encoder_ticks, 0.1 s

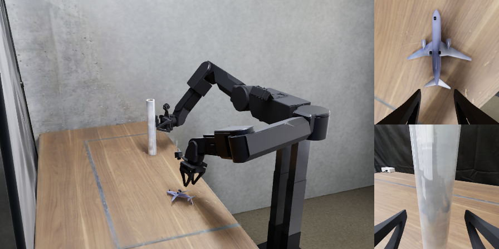R joints -7 98 61 -86 -82 20 -57, 452 -561 157, 97 25 0, 25 -97 0, 79. L joints 90 -10 -110 102 83 23 -67, 516 -36 90, 21 -4 -98, -93 -32 -19, 45. Torso joints 60. Base. Camera 1168 1185 852, -44 -83 -34, -89 46 0
1970,3168,2742,1074,1119,2273,1399,79,3077,1929,797,3209,2987,2315,1283,45,60,0,0,2048

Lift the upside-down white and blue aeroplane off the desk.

1979,3192,2774,1071,1119,2277,1337,80,3077,1929,797,3209,2987,2315,1283,45,60,0,0,2048
